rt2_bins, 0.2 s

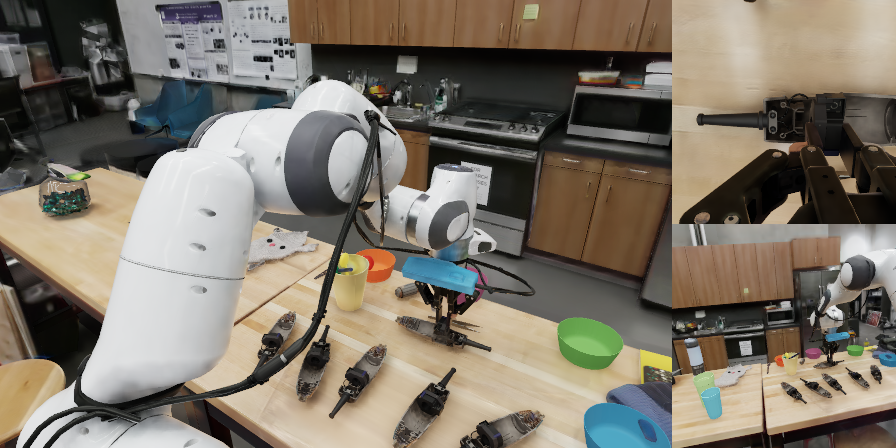R 651 -75 65, -1 0 -100, 2 100 0, 20. Camera -125 -305 676, 76 48 -43, 52 -85 -4

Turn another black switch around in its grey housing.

0 129 128 124 128 128 128 255
